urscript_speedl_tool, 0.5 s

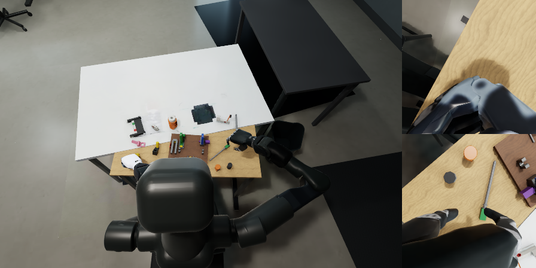R 181 964 442, -17 98 -13, -78 -5 63, 34, tips -22 104 165, -24 158 181, -27 98 112, -46 102 113, -63 103 107. L -365 1097 375, 0 100 -1, -50 1 87, 14, tips 47 114 157, 49 154 161, 42 111 102, 62 113 95, 77 117 89. Camera 1125, 1 88 47, 100 -2 0

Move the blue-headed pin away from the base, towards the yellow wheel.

speedl(in_tool([0.000, 0.000, 0.000, 0.00, 0.00, 0.00]), a=5) # right
rq_move(112) # right
set_thumb([0.000, 0.000, 0.000]) # right
set_index([0.000, 0.000, 0.000]) # right
set_middle([0.000, 0.000, 0.000]) # right
set_ring([0.000, 0.000, 0.000]) # right
set_little([0.000, 0.000, 0.000]) # right
speedl(in_tool([-0.002, -0.002, 0.026, 0.01, 0.00, 0.01]), a=5) # left
rq_move(255) # left
set_thumb([0.000, 0.000, 0.000]) # left
set_index([0.000, 0.000, 0.000]) # left
set_middle([0.000, 0.000, 0.000]) # left
set_ring([0.000, 0.000, 0.000]) # left
set_little([0.000, 0.000, 0.000]) # left
